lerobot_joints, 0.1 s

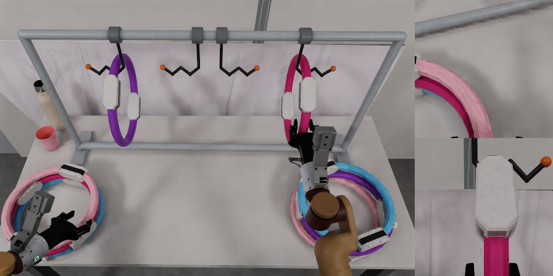R joints 16 18 -5 -112 21 31 -13, 593 -264 305, 100 -4 -1, -4 -100 0, 32. L joints 49 61 -36 -112 -55 23 -24, 417 359 119, 73 -37 -57, -45 -89 -1, 55. Camera 1 1 1008, 62 -1 -79, -2 -100 -1
{"right_j1.pos": 15.8, "right_j2.pos": 18.1, "right_j3.pos": -5.1, "right_j4.pos": -111.7, "right_j5.pos": 20.9, "right_j6.pos": 30.9, "right_j7.pos": -13.1, "right_grip.pos": 46, "left_j1.pos": 48.6, "left_j2.pos": 61.5, "left_j3.pos": -35.6, "left_j4.pos": -111.9, "left_j5.pos": -55.1, "left_j6.pos": 23.0, "left_j7.pos": -23.8, "left_grip.pos": 78}

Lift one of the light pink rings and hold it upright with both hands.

{"right_j1.pos": 16.1, "right_j2.pos": 17.9, "right_j3.pos": -5.0, "right_j4.pos": -111.8, "right_j5.pos": 20.6, "right_j6.pos": 30.9, "right_j7.pos": -13.8, "right_grip.pos": 51, "left_j1.pos": 45.9, "left_j2.pos": 63.8, "left_j3.pos": -28.4, "left_j4.pos": -108.6, "left_j5.pos": -55.1, "left_j6.pos": 18.9, "left_j7.pos": -22.0, "left_grip.pos": 79}
